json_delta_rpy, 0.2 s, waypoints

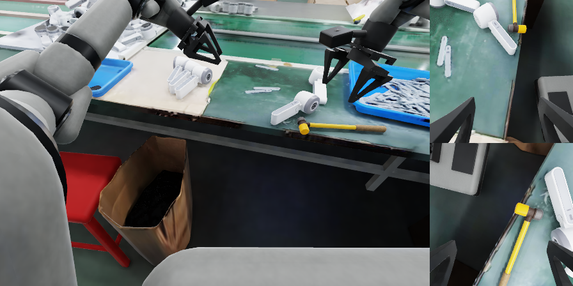R 492 -222 160, -14 27 -95, 97 24 -7, 89. L 602 58 187, -11 -76 -64, -99 7 8, 60. Base. Camera 64 60 419, 70 0 -72, 0 -100 0

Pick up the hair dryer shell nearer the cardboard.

{"right": {"position": {"x": 0.6, "y": 0.2, "z": 0.5}, "rotation": {"roll": -0.2, "pitch": -0.1, "yaw": -0.6}}, "left": {"position": {"x": 0.1, "y": 0.6, "z": -0.8}, "rotation": {"roll": 0.1, "pitch": 0.0, "yaw": 0.7}}, "base": {"forward": 9.3, "left": -3.6, "turn_left": 0.3}}
